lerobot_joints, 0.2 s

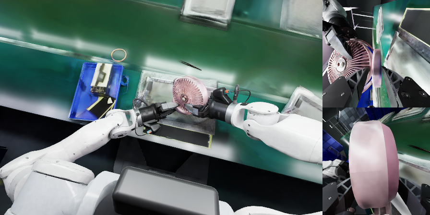R joints -147 33 116 -121 110 0 12, 362 -52 172, 28 78 -56, 68 -57 -46, 65. L joints 98 -41 -56 -113 58 -17 6, 352 12 126, 53 -83 -15, -13 9 -99, 30. Camera 97 13 808, 33 8 -94, 24 -97 0
{"right_j1.pos": -146.8, "right_j2.pos": 32.8, "right_j3.pos": 115.7, "right_j4.pos": -121.5, "right_j5.pos": 110.3, "right_j6.pos": 0.1, "right_j7.pos": 11.8, "right_grip.pos": 82, "left_j1.pos": 97.8, "left_j2.pos": -41.1, "left_j3.pos": -55.8, "left_j4.pos": -112.9, "left_j5.pos": 58.1, "left_j6.pos": -16.9, "left_j7.pos": 5.8, "left_grip.pos": 38}

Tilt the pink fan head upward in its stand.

{"right_j1.pos": -146.8, "right_j2.pos": 32.6, "right_j3.pos": 115.7, "right_j4.pos": -121.4, "right_j5.pos": 110.2, "right_j6.pos": -0.1, "right_j7.pos": 11.7, "right_grip.pos": 30, "left_j1.pos": 99.0, "left_j2.pos": -39.5, "left_j3.pos": -56.5, "left_j4.pos": -113.7, "left_j5.pos": 57.5, "left_j6.pos": -16.8, "left_j7.pos": 6.1, "left_grip.pos": 60}
